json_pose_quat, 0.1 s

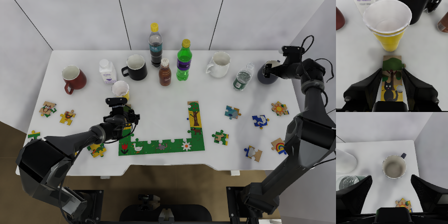R 497 -478 119, 56 -3 -83, -5 -100 0, 99. L 352 173 17, 58 3 -81, 6 -100 0, 49. Camera 0 -8 850, 39 -1 -92, -1 -100 0
{"right": {"position": [0.497, -0.478, 0.119], "rotation": [0.007, 0.956, -0.023, 0.293], "gripper": 0.099}, "left": {"position": [0.352, 0.173, 0.017], "rotation": [0.010, -0.951, -0.027, -0.307], "gripper": 0.049}}

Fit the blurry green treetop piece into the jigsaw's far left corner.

{"right": {"position": [0.492, -0.482, 0.134], "rotation": [0.012, 0.954, -0.025, 0.298], "gripper": 0.100}, "left": {"gripper": 0.043}}
